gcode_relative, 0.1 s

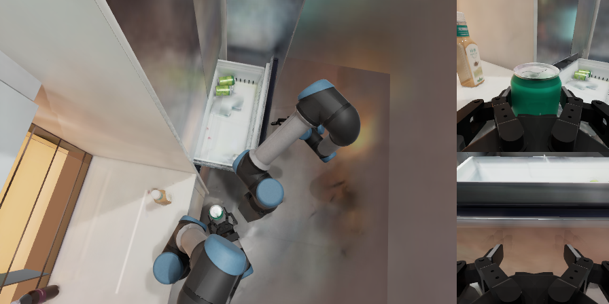R 291 -553 679, 59 56 -58, 69 -73 1, 85. L 76 -21 850, 97 -15 -16, -15 -99 1, 61. Camera -15 -25 2083, 24 -17 -96, -58 -81 0

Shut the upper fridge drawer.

T1 G91 G1 X1.8 Y2.1 Z0.0 A0.0 B0.0 C0.0 S85.0
T2 G91 G1 X0.0 Y0.0 Z0.0 A0.0 B0.0 C0.0 S20.7
